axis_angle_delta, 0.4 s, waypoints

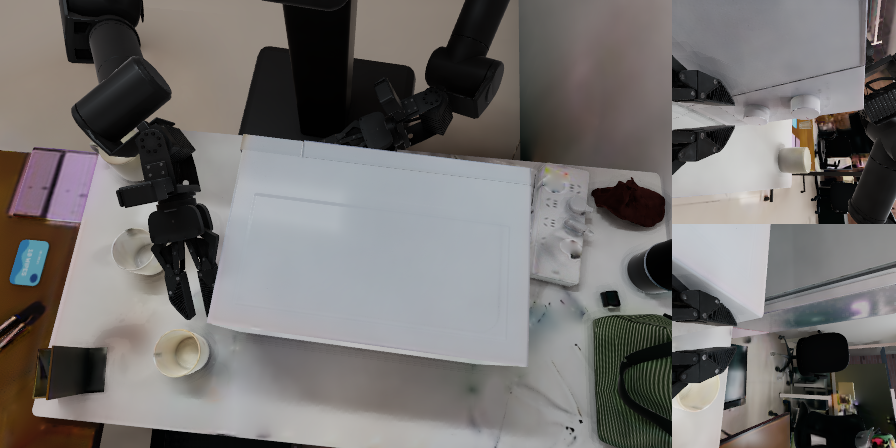R 535 -43 216, 86 36 -36, 34 -93 -12, 26. L 220 67 99, 47 -83 -29, -88 -45 -13, 26. Camera 561 173 915, -27 -5 -96, -20 98 0

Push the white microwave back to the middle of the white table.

right position: 0.5 2.2 2.3; rotation: 0.62 -0.28 0.74 3.8; gripper: 2.8
left position: 2.9 0.7 1.6; rotation: 0.01 -0.69 0.73 4.3; gripper: 2.8
